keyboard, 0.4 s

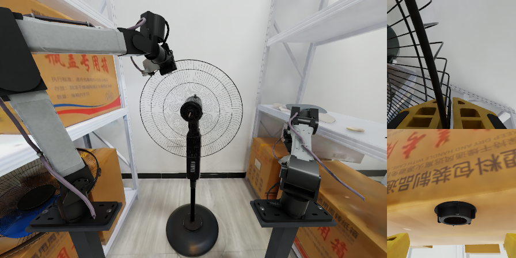R 654 480 711, 50 84 -19, 33 2 94, 80. L -99 -66 676, 18 13 98, -33 -93 18, 4. Camera 1127, 0 32 95, 100 -2 0

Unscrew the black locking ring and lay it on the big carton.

L> d1 r5 j3 x4
